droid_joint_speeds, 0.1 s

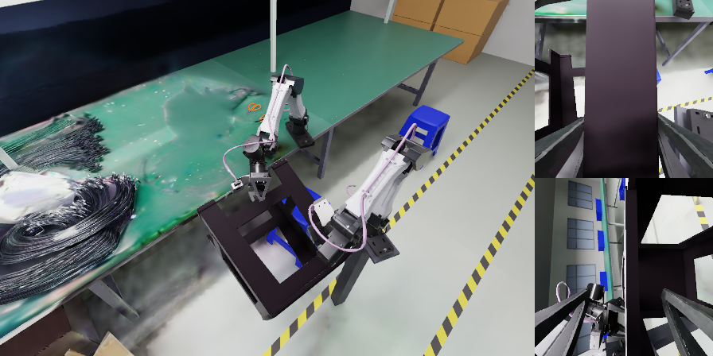R joints 44 120 76 23 -29 74, 360 149 176, 26 91 -32, 1 -33 -94, 90. L joints 22 84 44 -68 42 105, 188 263 116, 4 -71 -70, -98 -18 13, 71. Camera 520 689 895, -23 -65 -73, -94 34 -1

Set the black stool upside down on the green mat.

[0.06, 0.08, 0.09, 0.00, 0.05, 0.02, 0.00, 0.00, 0.00, 0.00, 0.00, 0.00, 0.00, 0.65]
